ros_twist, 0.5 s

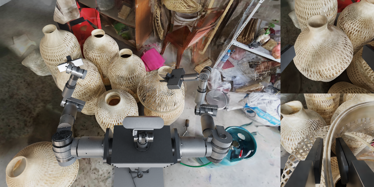R 491 -157 816, 31 75 -59, 93 -38 0, 14. L 599 500 874, 70 33 -64, 43 -90 1, 80. Camera -142 29 1736, 49 -2 -87, -1 -100 2

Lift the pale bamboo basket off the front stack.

right_twist: {linear: {x: -0.050, y: 0.013, z: 0.058}, angular: {x: 0.01, y: 0.01, z: 0.27}}
right_gripper: {position: 0.000}
left_twist: {linear: {x: 0.000, y: 0.000, z: 0.000}, angular: {x: 0.00, y: 0.00, z: 0.00}}
left_gripper: {position: 0.080}
